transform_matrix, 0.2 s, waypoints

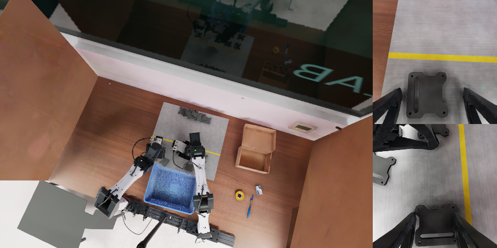R 405 28 155, -4 55 -83, 100 1 -4, 44. L 395 166 141, 61 4 -80, 8 -100 1, 70. Camera 228 -86 1475, 25 10 -96, 31 -95 -1
right matrix: 0.012 0.999 -0.039 0.405 0.832 0.011 0.555 0.028 0.555 -0.040 -0.831 0.155; gripper: 0.044
left matrix: 0.792 0.080 0.605 0.395 0.071 -0.997 0.038 0.166 0.606 0.013 -0.795 0.141; gripper: 0.070

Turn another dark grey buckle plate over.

right matrix: -0.007 0.999 -0.032 0.410 0.844 0.024 0.536 0.024 0.537 -0.023 -0.843 0.143; gripper: 0.000
left matrix: 0.797 0.094 0.597 0.394 0.087 -0.995 0.041 0.168 0.598 0.019 -0.801 0.137
